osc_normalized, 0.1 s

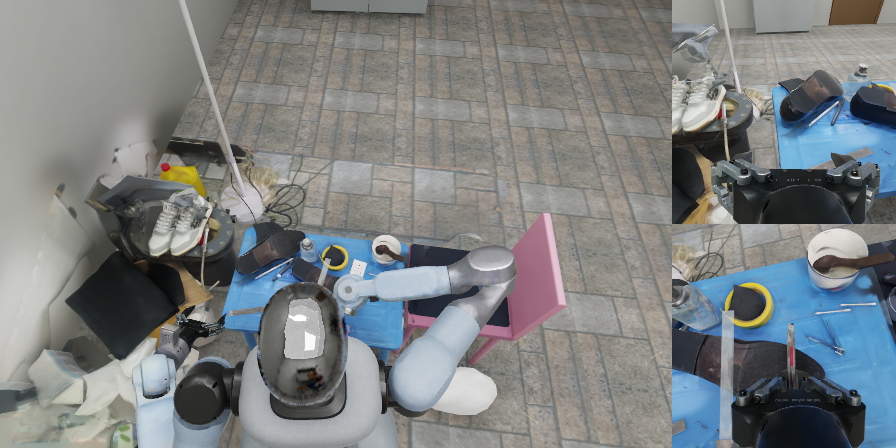R 365 -106 97, 37 -2 -93, -31 -95 -10, 11. L 292 334 139, 77 -21 -60, -26 -97 0, 103. Camera -138 -39 1348, 52 -2 -85, -2 -100 1

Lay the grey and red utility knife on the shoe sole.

[0.029, 0.079, 0.000, -0.003, -0.021, 0.010, 1.00, 0.000, 0.000, 0.000, 0.000, 0.000, 0.000, -1.00]
